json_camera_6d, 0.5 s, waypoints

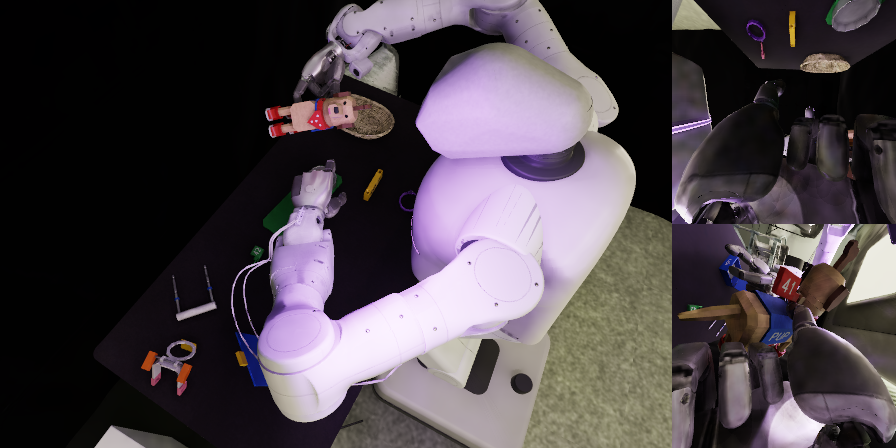R -34 -261 954, 11 98 -17, 86 -18 -47, 57, tips -55 -62 202, -55 -135 202, -26 -77 96, -5 -81 91, 14 -87 80. L -2 -97 996, 31 -18 93, -39 -92 -5, 52, tips -47 65 199, -47 126 199, -22 72 103, -2 75 100, 16 82 87. Camera 1045, 0 -51 -86
{"right": {"position": [-0.034, -0.261, 0.954], "rotation": [0.495, 0.099, 0.863, 0.863, -0.176, -0.474], "gripper": 0.057, "thumb": [-0.055, -0.062, 0.202], "index": [-0.055, -0.135, 0.202], "middle": [-0.026, -0.077, 0.096], "ring": [-0.005, -0.081, 0.091], "little": [0.014, -0.087, 0.080]}, "left": {"position": [-0.002, -0.097, 0.996], "rotation": [-0.867, 0.344, 0.359, -0.386, -0.921, -0.049], "gripper": 0.052, "thumb": [-0.047, 0.065, 0.199], "index": [-0.047, 0.126, 0.199], "middle": [-0.022, 0.072, 0.103], "ring": [-0.002, 0.075, 0.100], "little": [0.016, 0.082, 0.087]}}

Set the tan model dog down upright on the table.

{"right": {"position": [-0.043, -0.243, 0.982], "rotation": [0.514, 0.202, 0.834, 0.856, -0.179, -0.485], "gripper": 0.041, "thumb": [-0.055, -0.061, 0.202], "index": [-0.055, -0.135, 0.202], "middle": [-0.026, -0.077, 0.096], "ring": [-0.005, -0.081, 0.091], "little": [0.014, -0.087, 0.080]}, "left": {"position": [-0.002, -0.096, 0.996], "rotation": [-0.868, 0.343, 0.360, -0.385, -0.922, -0.050], "gripper": 0.055, "thumb": [-0.047, 0.066, 0.199], "index": [-0.046, 0.126, 0.199], "middle": [-0.022, 0.072, 0.103], "ring": [-0.002, 0.075, 0.100], "little": [0.016, 0.082, 0.087]}}
